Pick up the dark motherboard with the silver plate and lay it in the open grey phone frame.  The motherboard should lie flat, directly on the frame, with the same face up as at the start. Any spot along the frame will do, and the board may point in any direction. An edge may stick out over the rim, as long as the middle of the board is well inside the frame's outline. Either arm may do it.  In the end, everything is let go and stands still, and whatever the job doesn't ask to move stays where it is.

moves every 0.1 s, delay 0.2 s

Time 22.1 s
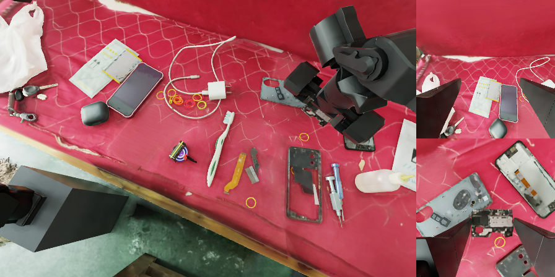C571 R573609306526594522568499426061 L438552336526567570593503463087

R550501494501521499500
R543503495501518499500
R534502496501515499500
R522502497500510500500
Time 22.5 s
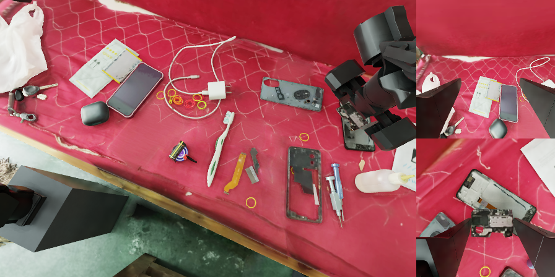C571 R593610304533593514544499410061 L438552336526567570593503463087

R514500499500506500500
R506499500
R501498500
R501498500
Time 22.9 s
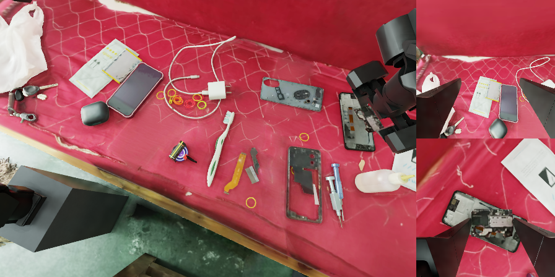C571 R601611303535593510532498405061 L438552336526567570593503463087

hold
R499498501
R500497501
R500498501
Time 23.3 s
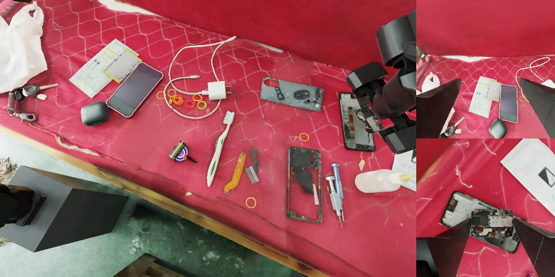C571 R601611303535593510532498405061 L438552336526567570593503463087

hold
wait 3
R499505500
R499510500501501500500
R499512501
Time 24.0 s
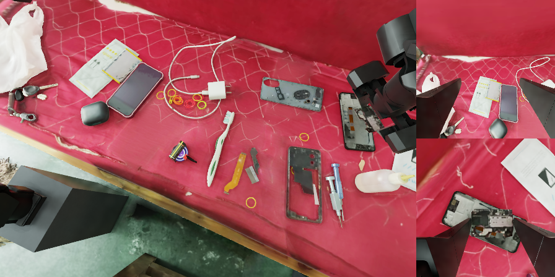C571 R601611303535593510532498405061 L438552336526567570593503463087

R499512501
R500511500
R500509500
R500507500
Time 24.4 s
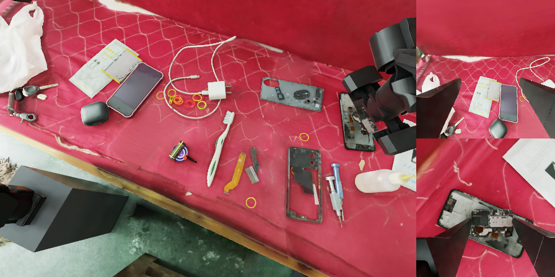C571 R601615303535593511531499405061 L438552336526567570593503463087

R500505501
R500506500
R500504500
R500503499
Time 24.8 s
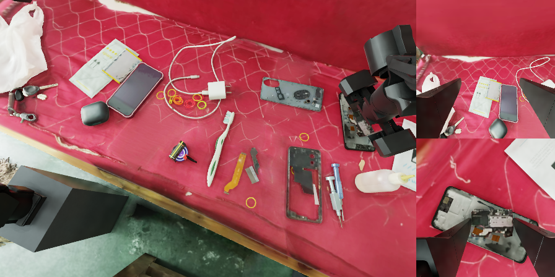C571 R601618303535593511531499405061 L438552336526567570593503463087

hold
hold
hold
R500502500
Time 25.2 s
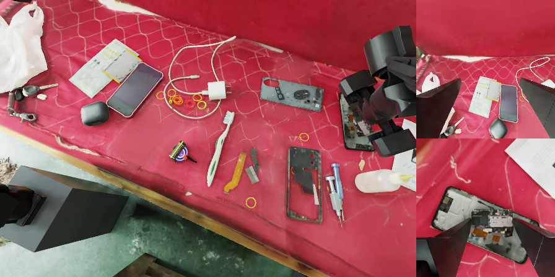C571 R601618303535593511531500405061 L438552336526567570593503463087

hold
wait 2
R499498500500501500514
R499496500
R500496500500500500511
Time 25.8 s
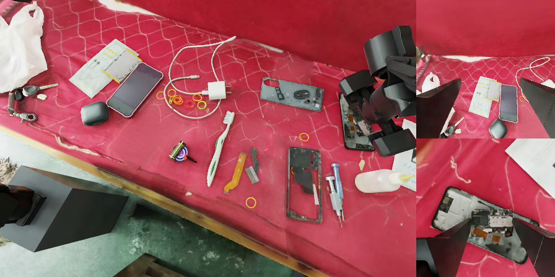C571 R601618303535593511531500405062 L438552336526567570593503463087

R500496500
R499490501500498500500
R499484500500497500500
R496470499501495501500
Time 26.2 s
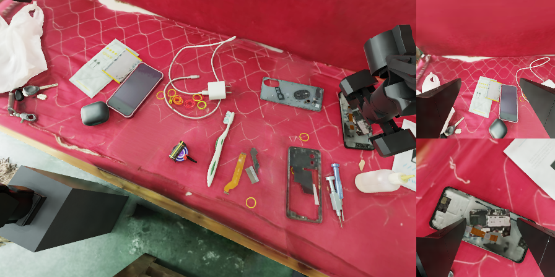C571 R601617303535593511530499405075 L438552336526567570593503463087

R493459498501492500500
R490460499501492500500
R490468498500493500500
R492480498500495500500
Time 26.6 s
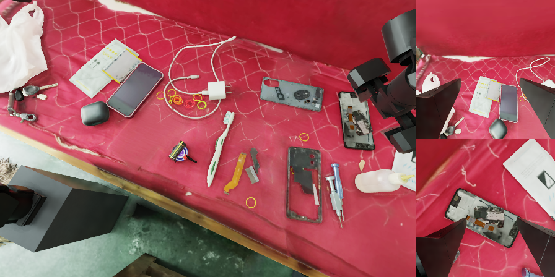C571 R599606303534593513538500407075 L438552336526567570593503463087

R494486498
R497493499
R500496500
R499497501
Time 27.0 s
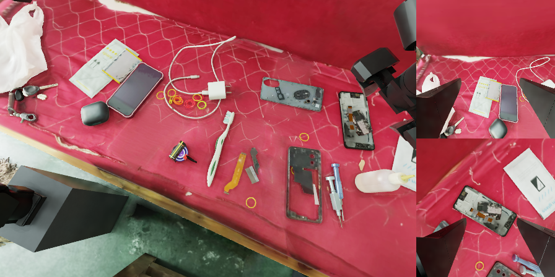C571 R596599302533593515543499410075 L438552336526567570593503463087

R500498501
hold
hold
hold
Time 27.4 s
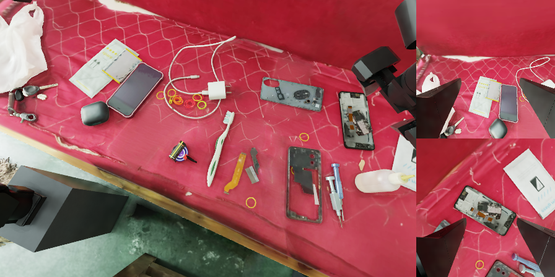C571 R596598302533593515543499410075 L438552336526567570593503463087

hold
hold
hold
hold
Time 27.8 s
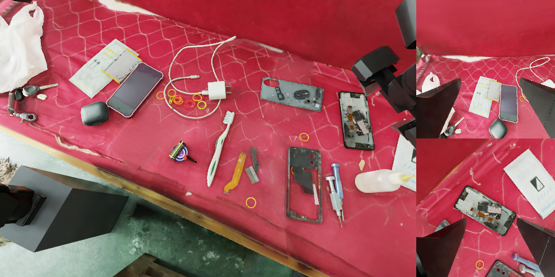C571 R596598302533593515543499410075 L438552336526567570593503463087

hold
hold
hold
hold
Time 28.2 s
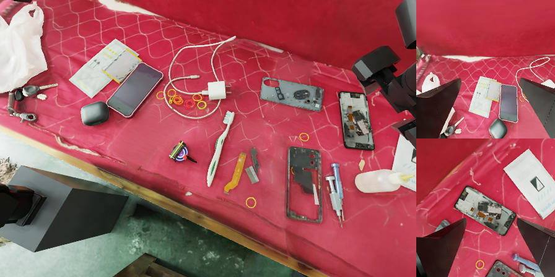C571 R596598302533593515543499410075 L438552336526567570593503463087

hold
hold
hold
hold
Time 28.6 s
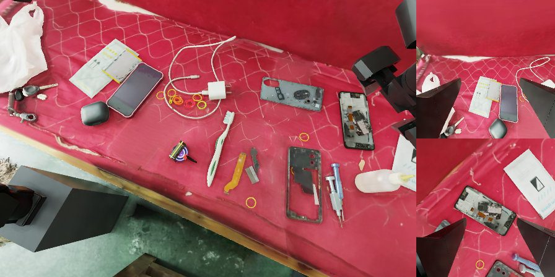C571 R596598302533593515543500410075 L438552336526567570593503463087

done
